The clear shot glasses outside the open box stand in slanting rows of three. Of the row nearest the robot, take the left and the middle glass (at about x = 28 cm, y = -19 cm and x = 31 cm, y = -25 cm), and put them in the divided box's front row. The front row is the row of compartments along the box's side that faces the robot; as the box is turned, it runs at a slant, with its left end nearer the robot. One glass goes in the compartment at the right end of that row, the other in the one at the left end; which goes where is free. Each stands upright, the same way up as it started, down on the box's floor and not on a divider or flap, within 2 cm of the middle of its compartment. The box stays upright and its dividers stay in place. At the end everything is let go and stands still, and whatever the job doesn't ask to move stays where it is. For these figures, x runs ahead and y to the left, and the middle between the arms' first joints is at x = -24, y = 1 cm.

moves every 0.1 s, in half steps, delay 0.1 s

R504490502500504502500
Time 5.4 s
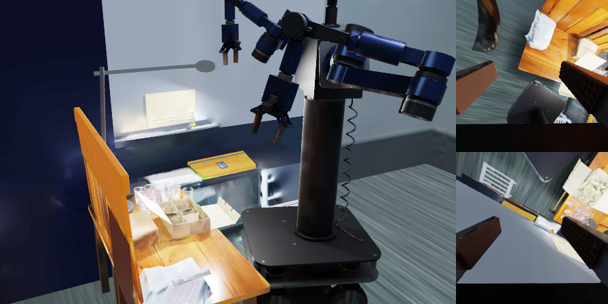C520 R511593791502600499441500419075 L530612568471596495432483571076

R506480505500506502500
R517454510499514506500
R527434514501522510500
R540408520499530516500
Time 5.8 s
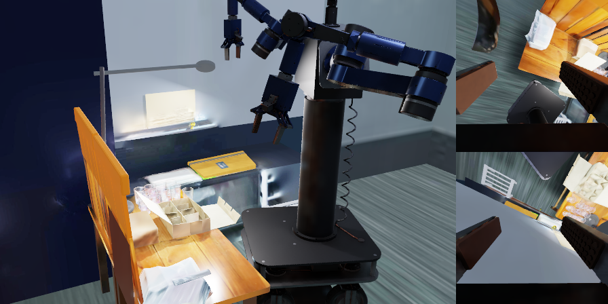C520 R514586793499600501435500424075 L530612568471596495432483571076

R554388525496534520500
R557386535496534526500
R554390543495530530500
R556402545493526534500
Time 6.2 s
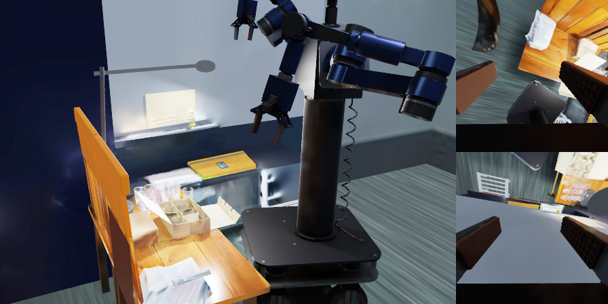C520 R527564801484599502418488445075 L530612568471596495432483571076

R558410545491522535500
R561426542487518537500
R561442540484514539500
R563460536482510539500
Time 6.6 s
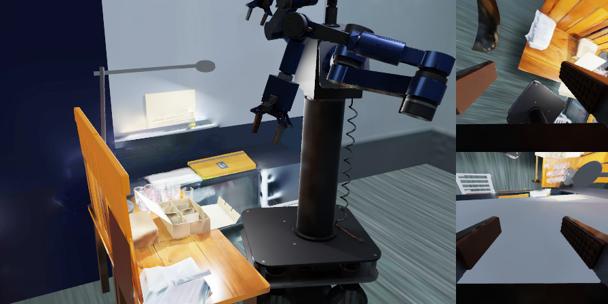C520 R540547811460592501415464462075 L530612568471596495432483571076

R563470532482506539500
R562484530480502540500
R560496529480500540500
R556512525480496540500
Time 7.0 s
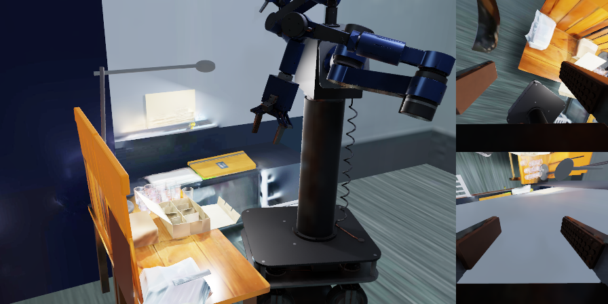C520 R554542818436577492427437473075 L530612568471596495432483571076

R552524521482494541500
R547536514482492541500
R543544510480492540500
R536554503482490541500
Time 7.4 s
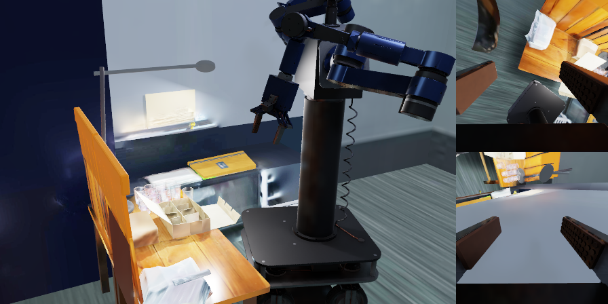C520 R565549823418554481449416482075 L530612568471596495432483571076

R532562501484488541500
R525568494484486539500
R519572490486484539500
R513576487490486539500
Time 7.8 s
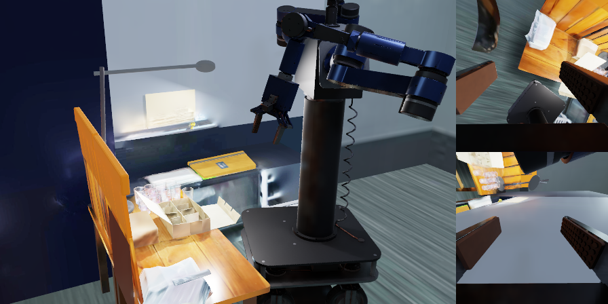C520 R572563823409527468475404491075 L530612568471596495432483571076

R507580485490486539500
R499582484491488537500
R491584483493488537500
R482584480493492537500
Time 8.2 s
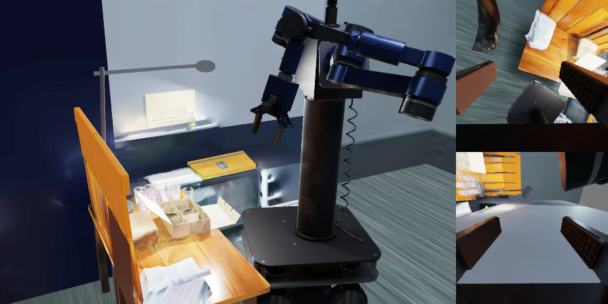C520 R573581819409499459502400497075 L530612568471596495432483571076

R476584480493494537500
R464586481491498535500
R451586484489502533500
R440584479489506529500
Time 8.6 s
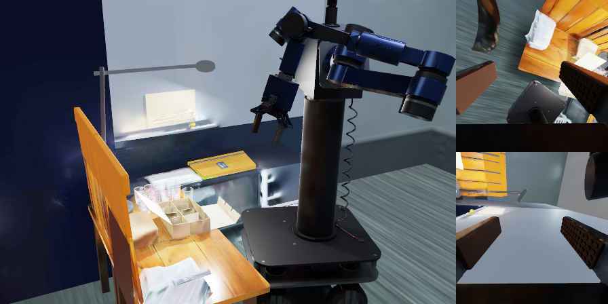C520 R566601815413474458527404503075 L530612568471596495432483571076

R430584472492506527500
R414582468492506523500
R403582467492508517500
R399576465495510514500
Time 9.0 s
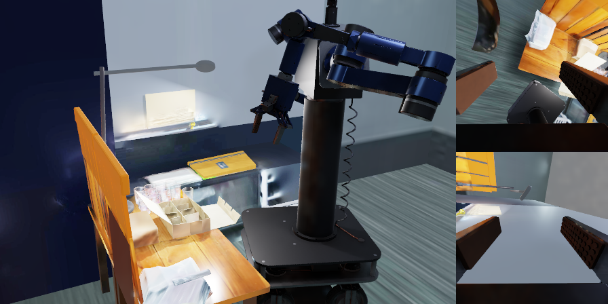C520 R550619808417457464543410508075 L530612568471596495432483571076

R397572463495512510500
R393568460495514506500
R391566460496514504500
R389564460498514502500
